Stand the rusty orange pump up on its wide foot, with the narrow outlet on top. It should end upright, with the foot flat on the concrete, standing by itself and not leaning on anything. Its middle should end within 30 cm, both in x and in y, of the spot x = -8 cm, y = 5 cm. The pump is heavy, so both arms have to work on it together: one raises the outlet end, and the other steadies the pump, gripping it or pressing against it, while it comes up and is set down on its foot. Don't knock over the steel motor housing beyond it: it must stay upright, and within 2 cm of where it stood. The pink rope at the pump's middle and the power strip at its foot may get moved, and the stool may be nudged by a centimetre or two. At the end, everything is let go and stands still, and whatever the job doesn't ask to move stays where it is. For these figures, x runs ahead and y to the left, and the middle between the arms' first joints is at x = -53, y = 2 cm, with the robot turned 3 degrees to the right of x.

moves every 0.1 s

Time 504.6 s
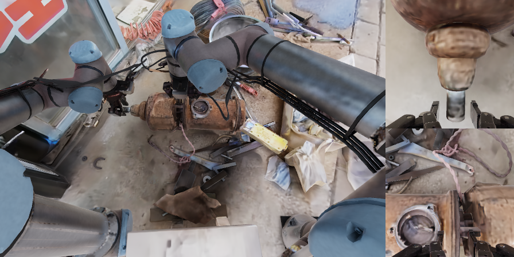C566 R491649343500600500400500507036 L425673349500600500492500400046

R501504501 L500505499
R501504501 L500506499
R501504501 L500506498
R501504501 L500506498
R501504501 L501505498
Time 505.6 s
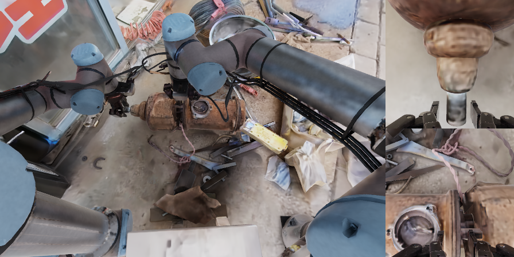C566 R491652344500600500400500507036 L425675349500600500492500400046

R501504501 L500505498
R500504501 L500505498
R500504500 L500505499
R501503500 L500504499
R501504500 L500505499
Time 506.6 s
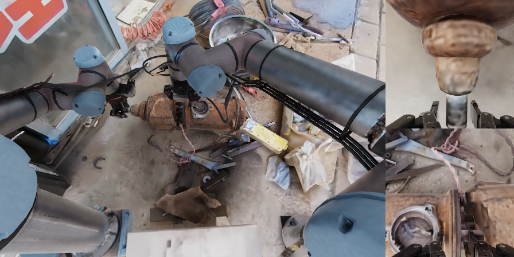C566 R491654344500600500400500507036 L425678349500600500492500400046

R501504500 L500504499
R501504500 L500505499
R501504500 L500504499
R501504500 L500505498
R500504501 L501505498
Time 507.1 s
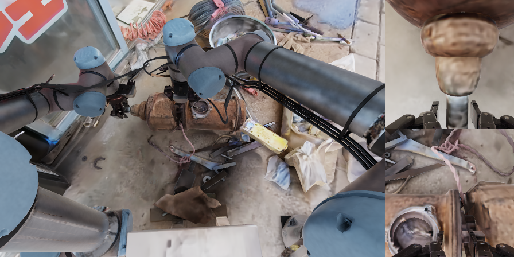C566 R491655344500600500400500507036 L425678349500600500492500400046

R500503501 L501504498
R500500500 L500500500
L500500500
R500499500
R501498500
R501497500
R501497500
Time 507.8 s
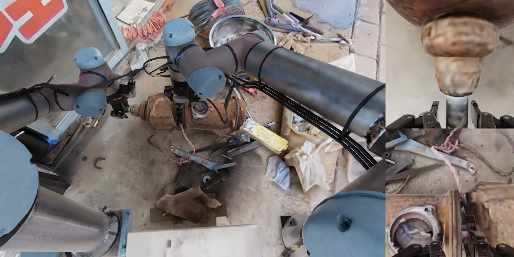C566 R491655343500600500400500507036 L425679349500600500492500400046

R501497500
R500497501
R500497501501500500464 L500500500500500500460
R500497501501500500464 L500500500500500500460
R500498501501500500464 L500500500500500500460
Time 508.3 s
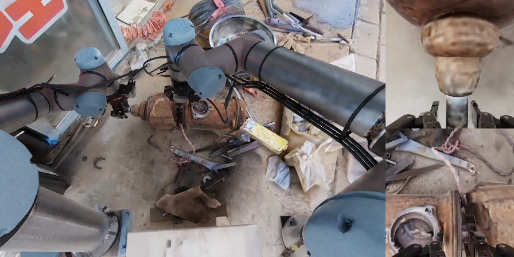C566 R491654343500600500400500507032 L425679349500600500492500400038

hold
R500500500500500500472 L500500500500500500470
R499500500500500501481 L500500500501500500474
R499500500500500501481 L500500500501500500474
R499500500500500501481 L500500500501500500474
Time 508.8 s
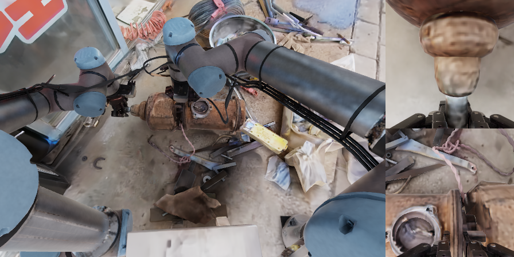C566 R492654344501600500400501507019 L425679349500600500492500400026

hold
hold
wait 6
R501498500500500502490 L501494500
R503495500500500503490 L502488499
R505492500500500504490 L503482498
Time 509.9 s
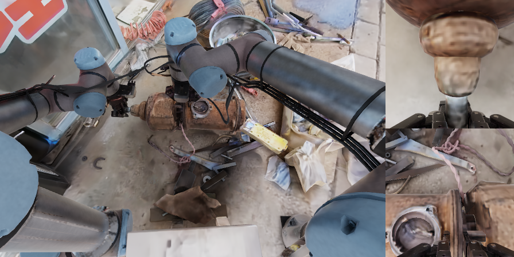C566 R492654343499600500400499507019 L425678348500600500492500400026

R505492500500500504490 L504481499
R505491500501500504490 L505478501
R505490500501500505490 L505478501
R505490500501500506490 L506476501
R505489500501500506490 L507474501
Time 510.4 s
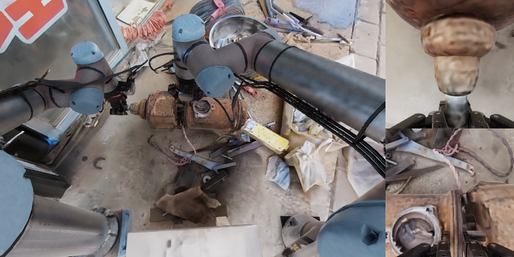C566 R494652343495600500400495507019 L426673348500600500492500400027

R505489500501500506490 L507473501
R505488500501500506490 L508473501
R505489501501500506490 L507475501
R505489501501500506490 L508475501
R506489500501500506490 L509474500
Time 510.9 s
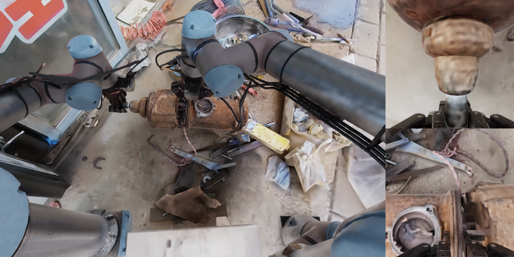C566 R495649343490599501401490507019 L427668348499600500492500400027

R500500500500500500490 L500500500
R500500500 L500500500500500500490
R498502500 L498505500
R495505500 L497504500
R495505501 L497503500
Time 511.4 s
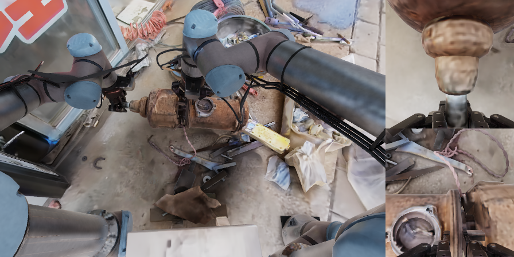C566 R495649343490599501401490507019 L427667348499600499492499400027

R495504502 L498501500
R492507502 L497504501
R493506501 L497503502
R494506500 L498502503
R499503497 L498501504
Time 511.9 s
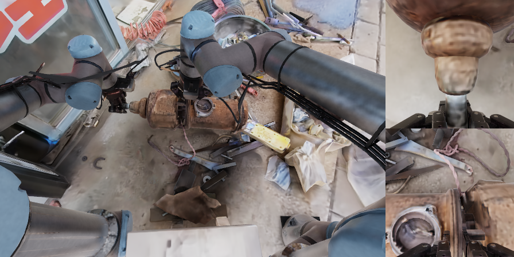C566 R495650344490600501401490508019 L427669347499600498492498400027

R504500495 L497504504
R509498493 L495508504
R510497493 L494512503
R509497496 L492516503
R509498498 L492514502
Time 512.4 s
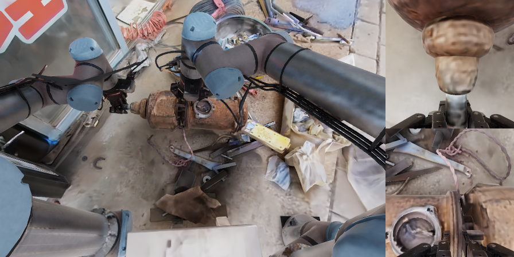C566 R495649342489599501401489507017 L426672348500600499492499400027

R510498499 L492509502
R504500498500500500485 L495504503
R503501498500500500490 L496501502
R502502499500500500495 L496500502
R501502499 L496499502
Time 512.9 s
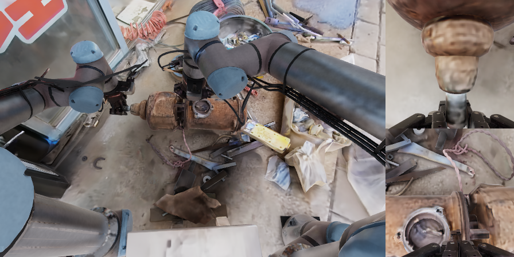C566 R497649342490599501401490507000 L425674348500600499492499400027

L497498502
L497498502
L497498502
L497498502
L497498502
L497498502
L497498502
L497498502
L497498502
L497498502
R499498501 L496499502
R499497501499500498500 L496501502
R497495501499500497514 L496502502
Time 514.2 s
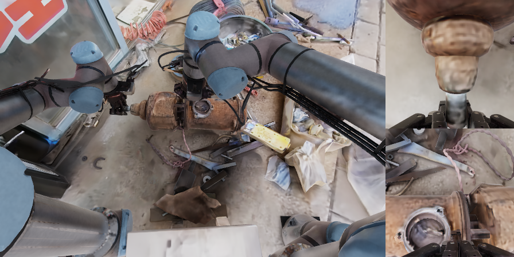C566 R497649342490599501401490507000 L425674348500600499492499400027

R497494501499500496506 L496503502
R496494501499500496506 L496503502502500501490
R497495500500500497506 L496503502
R496496500500500497509 L496503502
R496497501500500498506 L496502502
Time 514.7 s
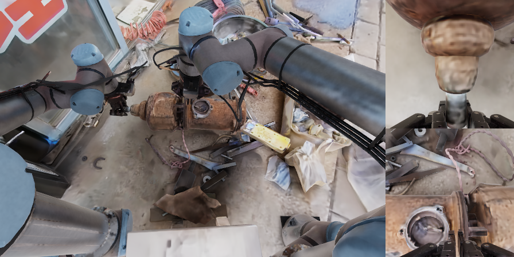C566 R496647342493600500401493508006 L425675348500600499492499400027

R496497501500500498510 L496502502
R496498501500500498509 L496501502
R496498501500500498505 L496501502
R496499501500500497512 L496501502
R496500501500500497512 L497500502
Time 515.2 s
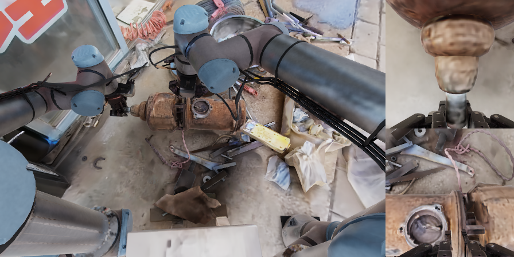C566 R495646343496600500400496508016 L425676348500600500492500400027

R496500501499500498512 L497500503
R496500501499500498512 L497500503
R496500501499500498506 L497500503
R496501501 L497500502
R497501501 L497499502
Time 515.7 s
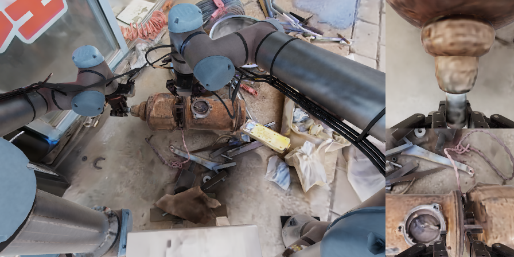C566 R493646343498600500400498508028 L425677348500600500492500400027

R497501501500500498508 L497499502502500501519
R497501501500500498508 L497499502502500501519
R497501501500500498508 L497499502502500501519
R497502501500500498508 L497499502501500501519
R498501501 L499500499500500500512
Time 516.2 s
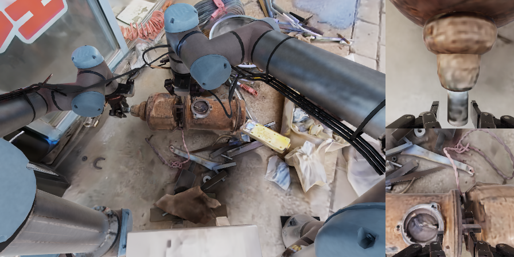C566 R493646344500600500400500508036 L424677349499600501492501400046

R498501500
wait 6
R501501500
R500502500
R500503500
R500504500
R500505500 L501501500
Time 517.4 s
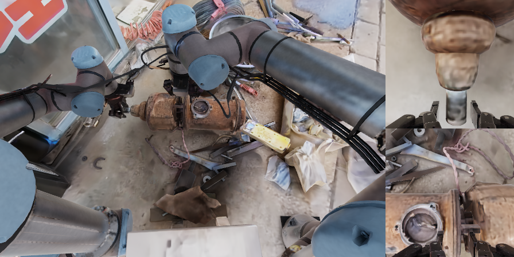C566 R492647344500600500400500508036 L424677348499600501492501400046

R500505500
R500505500
R500505500
R500505500
R500505499
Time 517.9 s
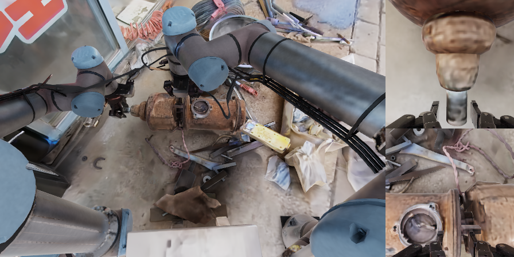C566 R492648344500600500400500508036 L424677349499600501492501400046

R500505499 L501502499
R500505499 L501501499499499500500
R500505499
R499505499 L500501500
R499505499
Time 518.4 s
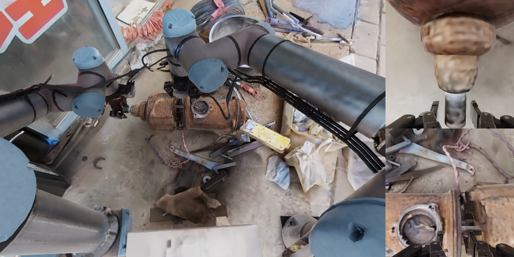C566 R492649344500600500400500508036 L424677348499600500492500400046

R499505499 L500500501
R500505499
R500505500
R500505500
R500505500 L500500500500500499500
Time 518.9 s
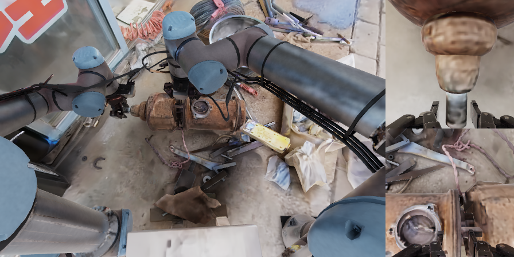C566 R492651344500600500400500508036 L424677348499600500493500400046

R500505500
R500505499 L500501499
R499505499
R499505499
R499505499
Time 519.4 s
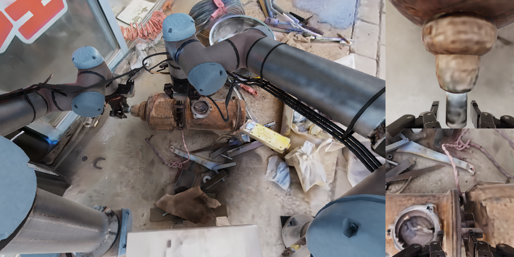C566 R492652344500600500400500508036 L424678348500600500493500400046

R500505499
R500504500
R500504500
R500504500
R500505500
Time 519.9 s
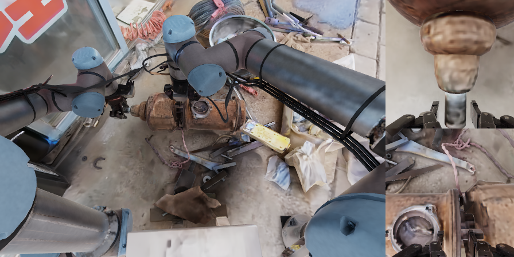C566 R491653344500600500400500508036 L424678348500600500493500400046

R500505499
R500505499
R500505499
R500505499
R500505500
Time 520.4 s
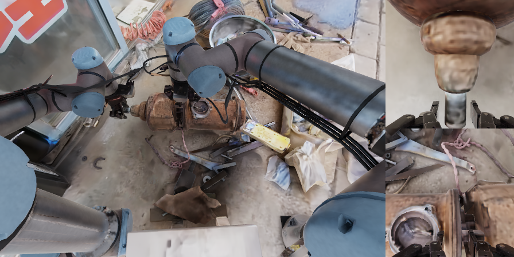C566 R491654344500600500400500508036 L424678348500600500493500400046

R500505500
R500505500
R500504500
R501504499
R500500500
hold
R500499500
R500498499
R501497499
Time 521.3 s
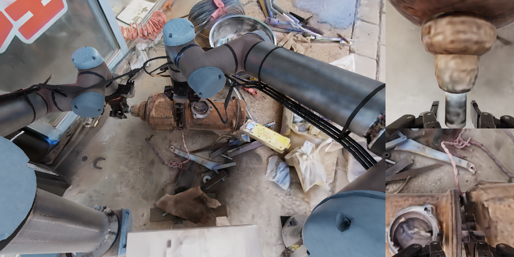C566 R491655344500600500400500508036 L424678348500600500493500400046

R500497500
R500497500
R500497500
R500498500500500500464 L500500500500500500460
R500498500500500500464 L500500500500500500460
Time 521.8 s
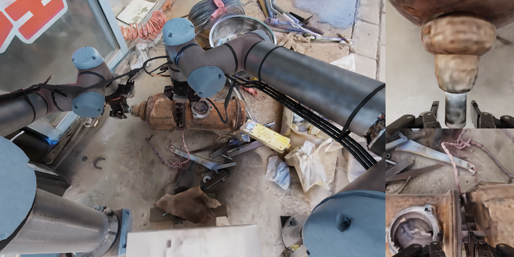C566 R491655343501600499400501508036 L424678348500600500493500400046

R500498500501500500464 L500500500500500500460
hold
R500499500501500500472 L500500500500500500470
R498499500500500501481 L500500499500500500474
R499499500500500501481 L500500500500500500473
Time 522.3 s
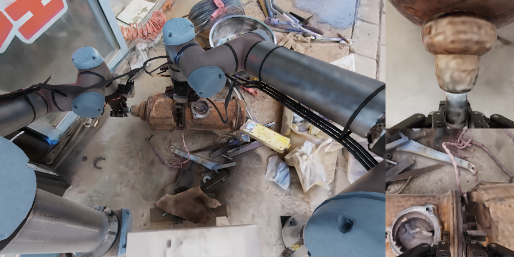C566 R492654343501600500400501508019 L424678348500600500493500400027

R499499500500500501481 L500500500500500500473
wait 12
R500498500 L501495499
R501496500500500502490 L501490499
R503494500501500504490 L503485498
R505492500501500505490 L504479500
R506491501501500506490 L505476501
R507490501501500506490 L505475501
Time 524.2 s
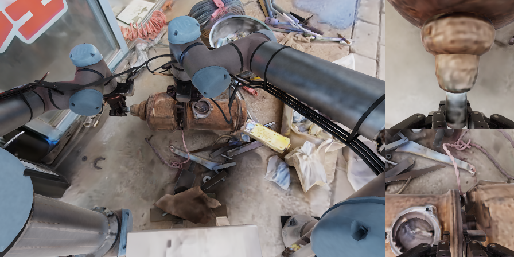C566 R493653343497600500400497508019 L425674347500600499493499400027

R507489501501500506490 L506474501
R508488501501500506490 L507471500
R507489501501500506490 L507471500
R506489501501500506490 L507472500
R506489501501500506490 L507473500
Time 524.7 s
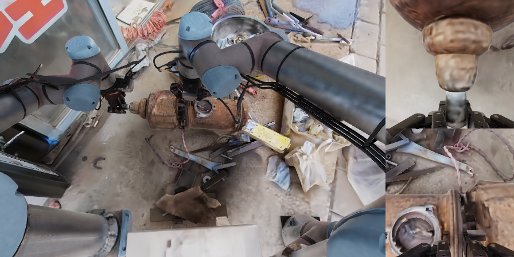C566 R495650343492600500401492508019 L426667347500600499493499400027

R506489501501500506490 L508473501
R507490501501500506490 L508474501
R506491501501500505490 L508476500
R507490501501500505490 L508475501
R507489501501500505490 L509471500
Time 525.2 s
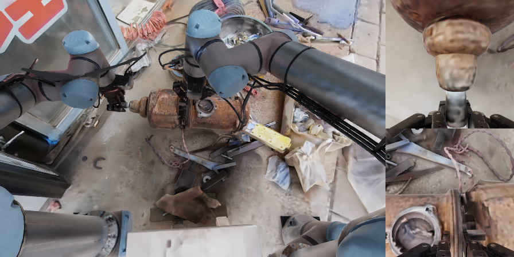C566 R496648342487599500401487507019 L427664346500600499493499400027

R507489502501500505490 L510472501
R507489502501500505490 L510470500
R505490502501501505490 L509474500
R504492502501500504490 L508478500
R502494502501500504490 L506484500
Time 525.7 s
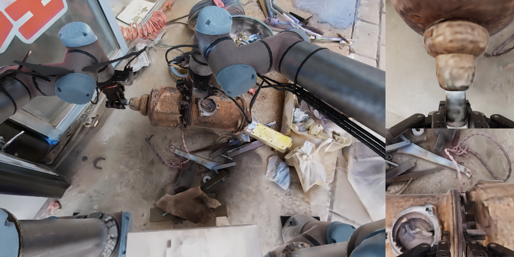C566 R498646342483599501402483508019 L429658346500600499493499400027

R502495502501500503490 L506484500
R502494502501500503490 L507482500
R502494502501500503490 L507482500
R501495502501500503490 L506485501
R501496501 L506486501
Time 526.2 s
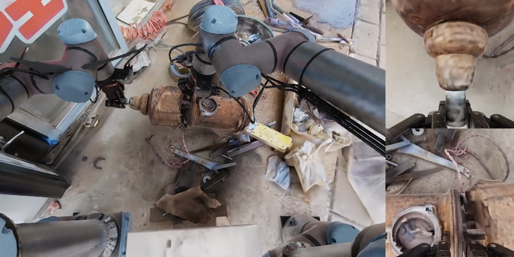C566 R499645342481598501402481507019 L430655346500600499493499400027

R502495501 L507485501
R502495501501500502490 L506485502
R501496501 L506488502
R502496501501500502490 L506487502
R501496502 L506488502
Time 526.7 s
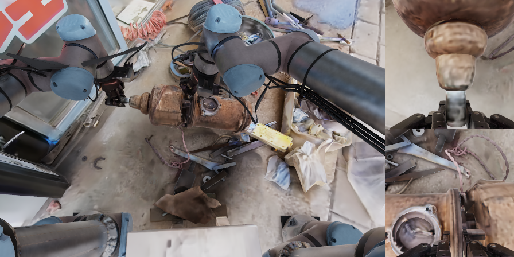C566 R500644342480598501402480507019 L431653346500600499493499400027

R501497501 L505490502
R500498501500500502490 L504492502
R501498501 L504492502
R501498501 L504493501
R501498501500500502490 L504493501
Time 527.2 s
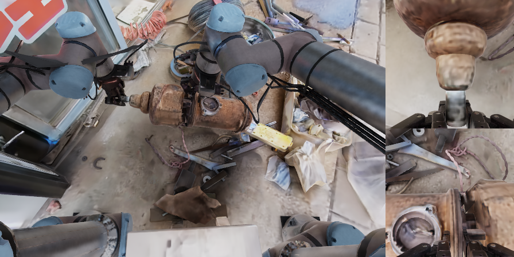C566 R501643342479598501403479507019 L431651346500600499493499400027

R502498501 L504493501
R502498501 L504493502
R502498501501500502490 L504493502
R502498501 L504493502501500498490
R502498501 L504493501
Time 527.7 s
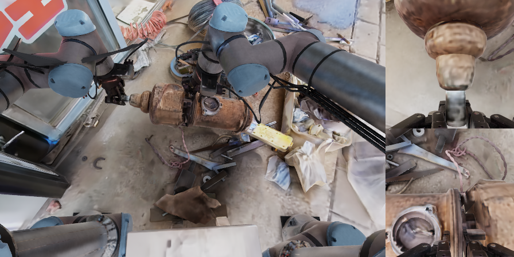C566 R501643342477597501403477507019 L432650346500600500493500400027

R502499501 L504494501
R500499501 L503496501
L502496500
L502497500
R500500500 L500500500500500500490
hold
R501500499 L499500500
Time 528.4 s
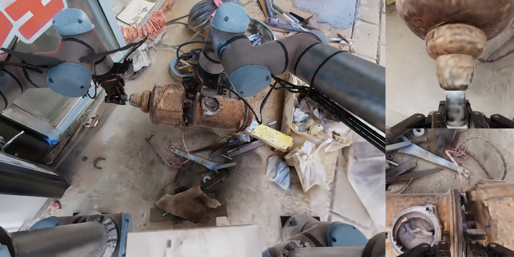C566 R502643342477597502403477507019 L432649346501600500493500400027

L498500501
L498500501
L498500501
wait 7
R503498500500500501490 L501494501
R505496500500500502490 L503488500
R505495500 L504486500
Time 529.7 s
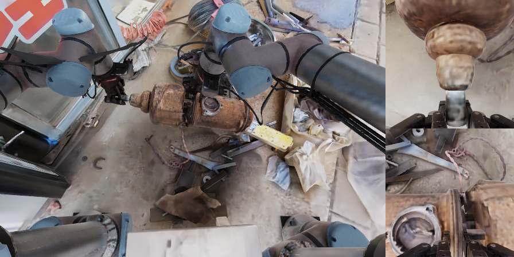C566 R502642342475597502403475507019 L432649345501600499493499400027

R506494500500500503490 L507482499
R507493501500500504490 L508479499
R507492501500500505490 L509477499
R507491500500500506490 L511476500
R507492500500500505490 L510478500
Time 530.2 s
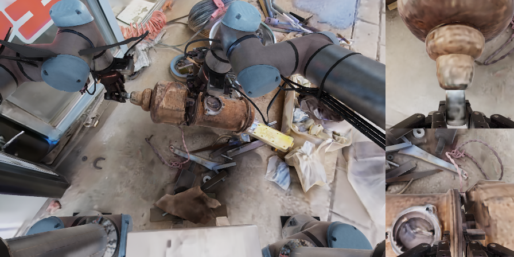C566 R504641342472596502404472507019 L434644345500600499493499400027

R507492500500501505490 L511477500
R508492500500501505490 L512477501
R509492500500500506490 L513477501
R509492500501500506490 L514476501
R510492500501500506490 L514476500501500499490
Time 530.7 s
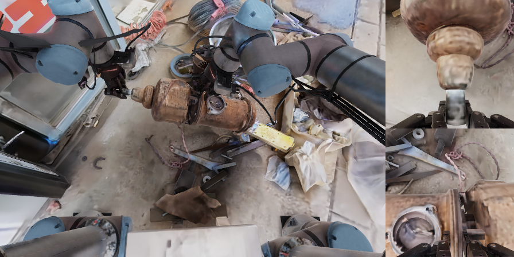C566 R507638342466594502406466507019 L437638345500600499493499400027

R510492500501500506490 L515476499
R507493500500500505490 L512480499
R507493500500500505490 L513481498
R507493500500500505490 L513480498
R508492500500500505490 L515479499
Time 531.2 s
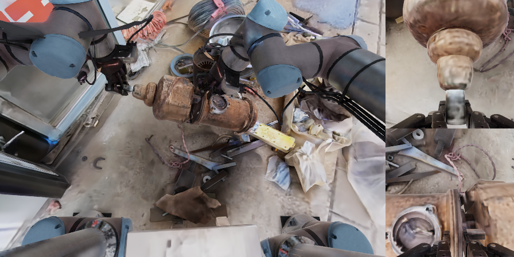C566 R509636342461592502408461507019 L440632345500600499493499400027

R509492500500500505490 L516478499
R509492500501500506490 L517477499
R510492499501500506490 L517477498
R509493499501500505490 L515480498
R509493499500500505490 L516480498
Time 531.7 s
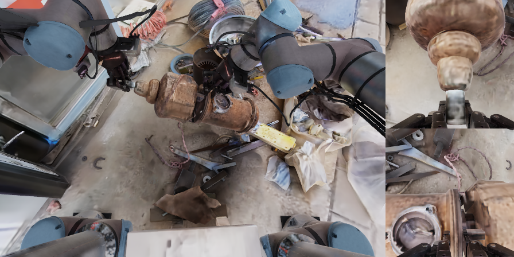C566 R512634341456590503410456506019 L444626344500600500493500400027

R509493500500500505490 L516481497
R510493500500500505490 L517480498501500498490
R510493500500501506490 L518479498
R510493500500501506490 L518479498
R510492500500501506490 L519479498
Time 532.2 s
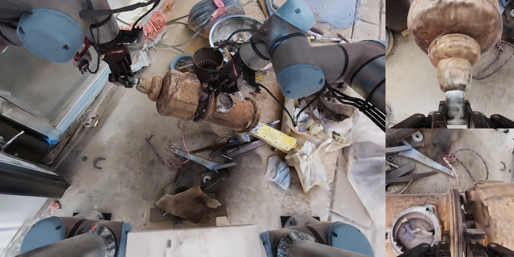C566 R515632341452587503413452507019 L448621344501600500494500400027

R508493500500500505490 L517481499
R508493500500500505490 L518481499
R508493499500500505490 L518482499
R509493499500500505490 L519481499
R509493499501500506490 L520481498
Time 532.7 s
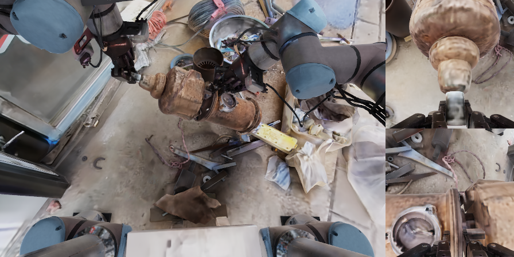C566 R518630341447585503415447507019 L452615344501600500494500400027

R510493499501500506490 L520481497
R510493499501500506490 L520481496
R509494499500500505490 L518483496
R510494499500500505490 L519484496
R510494500500500505490 L520484497
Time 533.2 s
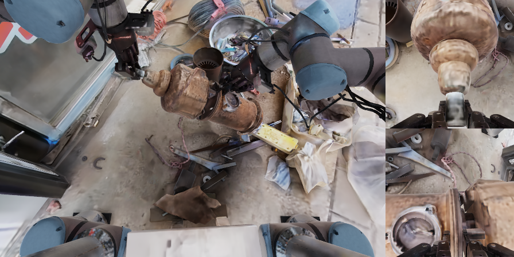C566 R521629341443582504418443506019 L457610343501600501494501400027

R511494500500500506490 L521484498
R511494500500500506490 L521483498
R511494500500500506490 L522484498
R510495499500500506490 L521484498499501498490
R509495499500500505490 L520486498
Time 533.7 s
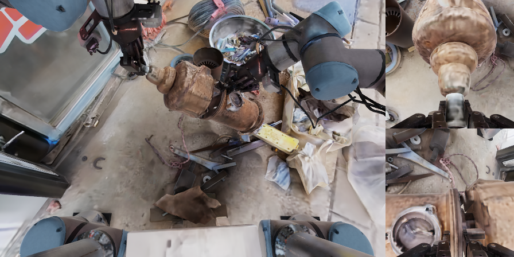C566 R525627340438579504422438506019 L462605343502600501494501400027

R507495499500500505490 L519487498
R506495500500500504490 L518488498
R505496500500500504490 L517490499
R505496500500500504490 L517490499
R505496500500500504490 L516491498
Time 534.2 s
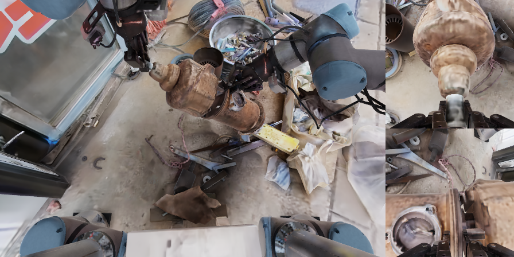C566 R527626340435576504424435506019 L466601343502600500493500400027

R505496500500500503490 L515492498
R504497499500500503490 L514493497
R504497500 L513494497
R504497500500501503490 L512495497
R503497500 L511495497
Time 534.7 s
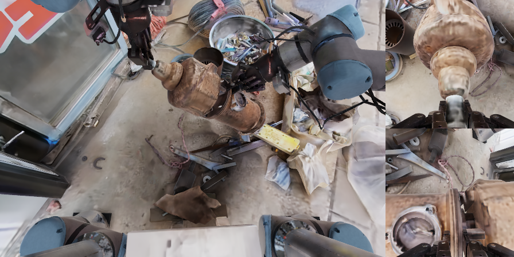C566 R529626340434575504426433506019 L469599342502600500493500400027

R503498500 L510496497
R502498500 L509497498
R502498500 L509497498
R502498500500500502490 L509498499
R502498500 L509498499
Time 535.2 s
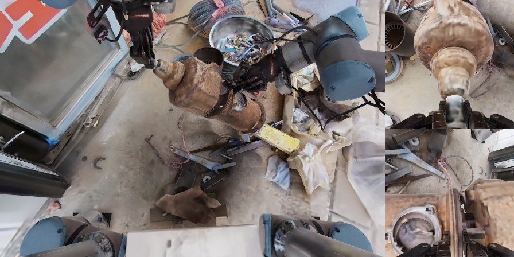C566 R530625340433574505427432506019 L470598342502600500493501400027

R502498500 L509498499
R502498500 L508498499
R501498500 L508499498
L508499497
R501498500500500502490 L508499497
